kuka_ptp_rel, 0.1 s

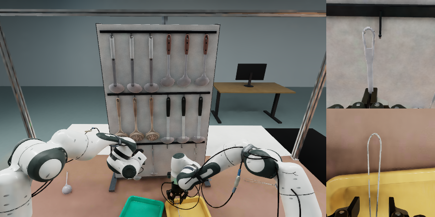R joints 10 41 36 -103 -29 132 57, 456 -81 46, -5 0 -100, 7 -100 0, 42. L joints -29 12 -7 -122 103 144 -127, 610 196 246, 86 6 -50, 8 -100 1, 6. Camera -394 -2 1057, 92 1 -38, 2 -100 0

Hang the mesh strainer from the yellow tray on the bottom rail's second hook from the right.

R: PTP_REL {A1 -0.02, A2 -0.01, A3 0.04, A4 0.03, A5 0.00, A6 -0.09, A7 0.01}
R: GRIP(42.5)
L: GRIP(0.0)
